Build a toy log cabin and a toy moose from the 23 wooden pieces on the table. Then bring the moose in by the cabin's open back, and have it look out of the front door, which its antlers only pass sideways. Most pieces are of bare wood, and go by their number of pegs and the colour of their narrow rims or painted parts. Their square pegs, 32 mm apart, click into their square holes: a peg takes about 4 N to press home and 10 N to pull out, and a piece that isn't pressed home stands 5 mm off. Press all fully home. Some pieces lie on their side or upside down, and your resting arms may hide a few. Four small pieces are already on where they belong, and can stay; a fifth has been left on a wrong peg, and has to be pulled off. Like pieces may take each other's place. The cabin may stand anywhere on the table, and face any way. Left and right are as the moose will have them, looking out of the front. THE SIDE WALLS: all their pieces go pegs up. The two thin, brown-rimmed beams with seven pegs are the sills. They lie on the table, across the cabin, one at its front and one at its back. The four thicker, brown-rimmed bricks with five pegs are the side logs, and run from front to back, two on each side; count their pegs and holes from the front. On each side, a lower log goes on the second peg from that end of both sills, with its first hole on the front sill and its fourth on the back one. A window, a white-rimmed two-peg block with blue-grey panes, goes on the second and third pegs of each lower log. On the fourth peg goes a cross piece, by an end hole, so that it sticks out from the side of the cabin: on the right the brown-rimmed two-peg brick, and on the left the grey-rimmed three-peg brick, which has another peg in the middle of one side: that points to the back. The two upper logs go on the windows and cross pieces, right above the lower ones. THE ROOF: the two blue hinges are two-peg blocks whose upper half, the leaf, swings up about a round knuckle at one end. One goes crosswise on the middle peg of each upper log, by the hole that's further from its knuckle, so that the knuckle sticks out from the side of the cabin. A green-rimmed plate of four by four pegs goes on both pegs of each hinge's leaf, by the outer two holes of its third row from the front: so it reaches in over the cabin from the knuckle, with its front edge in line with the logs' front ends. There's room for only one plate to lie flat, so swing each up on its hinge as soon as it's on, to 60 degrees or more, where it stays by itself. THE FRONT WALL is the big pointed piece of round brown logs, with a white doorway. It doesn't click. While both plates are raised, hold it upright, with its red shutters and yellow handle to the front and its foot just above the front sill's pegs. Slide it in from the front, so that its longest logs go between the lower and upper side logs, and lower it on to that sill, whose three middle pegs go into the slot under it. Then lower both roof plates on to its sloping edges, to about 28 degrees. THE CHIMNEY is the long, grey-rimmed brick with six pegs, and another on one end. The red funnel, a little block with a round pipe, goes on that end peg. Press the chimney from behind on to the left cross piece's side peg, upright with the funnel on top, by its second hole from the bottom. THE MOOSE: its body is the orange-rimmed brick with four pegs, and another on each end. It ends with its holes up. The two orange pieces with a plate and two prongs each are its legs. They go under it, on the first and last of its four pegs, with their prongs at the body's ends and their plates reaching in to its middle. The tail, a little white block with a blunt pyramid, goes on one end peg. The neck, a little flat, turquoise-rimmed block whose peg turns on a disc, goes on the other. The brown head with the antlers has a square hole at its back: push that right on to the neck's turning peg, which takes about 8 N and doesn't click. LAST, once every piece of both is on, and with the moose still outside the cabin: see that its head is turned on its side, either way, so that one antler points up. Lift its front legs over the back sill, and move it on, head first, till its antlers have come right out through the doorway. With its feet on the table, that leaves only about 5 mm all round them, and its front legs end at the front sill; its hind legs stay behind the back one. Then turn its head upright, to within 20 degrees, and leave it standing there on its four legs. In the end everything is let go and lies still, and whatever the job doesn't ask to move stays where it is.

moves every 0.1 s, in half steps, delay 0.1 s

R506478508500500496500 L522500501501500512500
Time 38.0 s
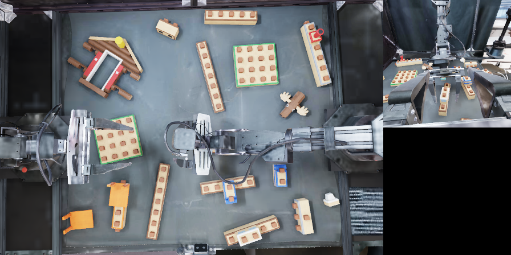C586 R489689252426567497496491400065 L471643251600497500500494400066

R511456517498502494500 L546504500505500524500
R539444556499508480500 L572516502506500536495
R557432591499514472500 L584532504510500545495
R582448616500518464500 L580542502510502547495
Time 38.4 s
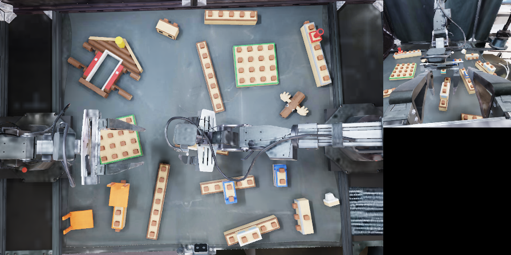C586 R496687258436577499491491401065 L481647251599517500501496400062

R596460621500520462500 L574542502510502545500
R611472610498522458500 L566540503510502545500
R619474604498522458500 L560538503508502542500
R626474590496524458500 L556540503510504547495
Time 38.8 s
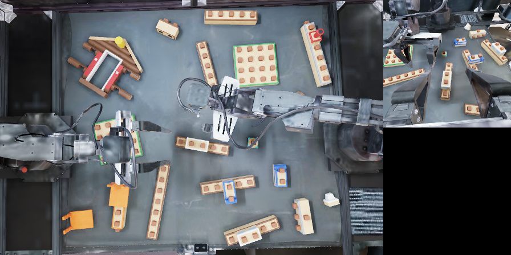C586 R516684278460592504476494403065 L492657251589545501500501400060

R632476585494526458500 L554544503509506553495
R631474571494524460500 L552546501509508561500
R629478559492524462500 L548548500509510567500
R606480541492520470500 L540542500506510570500
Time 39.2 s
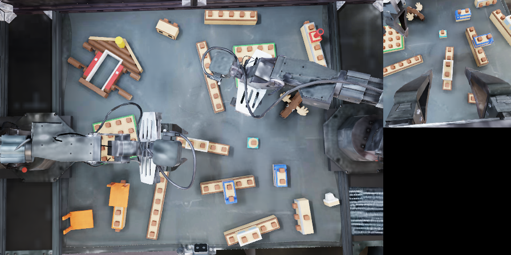C586 R539682291486599504462498408065 L500669251566575500495505400056

R589484529493516476500 L532534500506512570500
R563486517495512482500 L522528499504512570500
R549486513497510486500 L518520499503512568500
R530490508498506492500 L512520501501512558500
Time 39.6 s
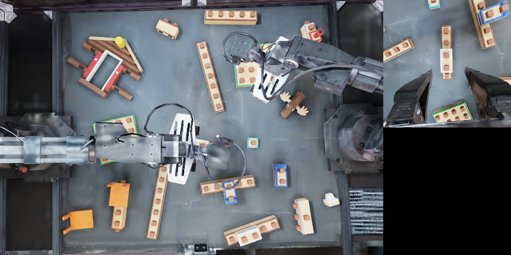C586 R551680294499600501454500411065 L504678250525597500486504401056

R514492505 L510524501501510550500
R506494502 L508528500500506530500
R504494502 L506530500499504516500
R504494502 L508520500
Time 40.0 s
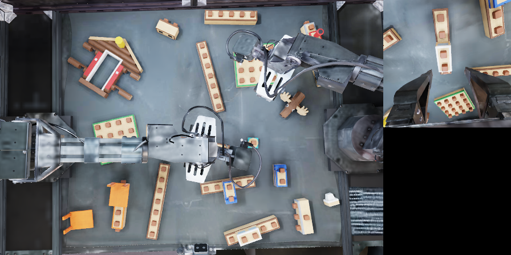C586 R552680295500600500453500412065 L504687250499600500481500402056

R504494502 L506514502
R502496502 L508498502500502494500
L504490502
L502482502
